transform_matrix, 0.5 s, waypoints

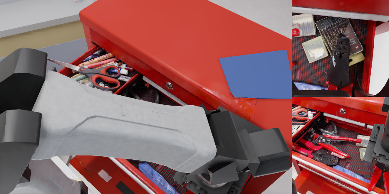R 203 -166 50, 30 3 -95, 9 -100 -1, 59. Camera 9 -192 605, 44 39 -81, 66 -75 0
matrix: 0.948 0.095 0.304 0.203 0.088 -0.996 0.034 -0.166 0.305 -0.005 -0.952 0.050; gripper: 0.059

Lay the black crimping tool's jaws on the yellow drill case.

matrix: 0.948 0.095 0.302 0.202 0.088 -0.995 0.035 -0.165 0.304 -0.006 -0.953 0.063
